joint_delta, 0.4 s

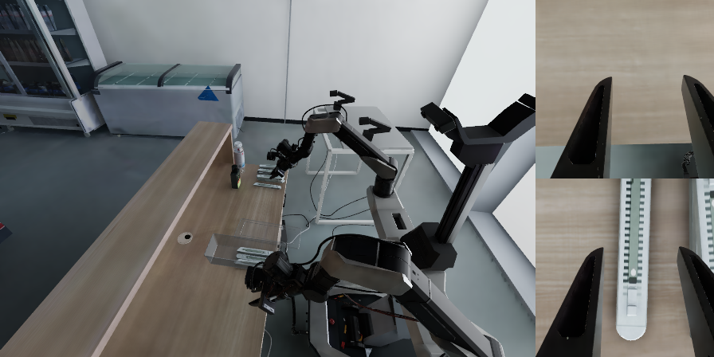R joints -17 140 -69 -30 10 -9, 505 -462 82, 66 -3 -75, -5 -100 -1, 34. L joints -18 133 -64 -31 12 -9, 500 204 136, 71 -4 -70, -6 -100 0, 33. Camera 422 538 864, 8 -78 -62, -99 -11 0

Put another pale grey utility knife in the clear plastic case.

R507597508393480521501 L500500500500500500501
